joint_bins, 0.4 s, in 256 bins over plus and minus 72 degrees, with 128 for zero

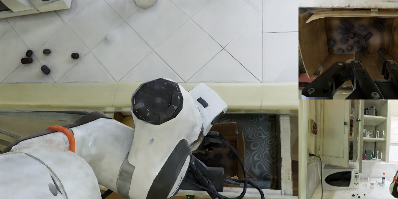R joints -17 15 -17 -148 15 162 -21, 351 -265 -72, 0 0 -100, 45 89 0, 32. Camera 174 -311 711, 38 11 -92, -35 -90 -26

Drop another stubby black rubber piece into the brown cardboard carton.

134 103 121 129 105 106 147 123
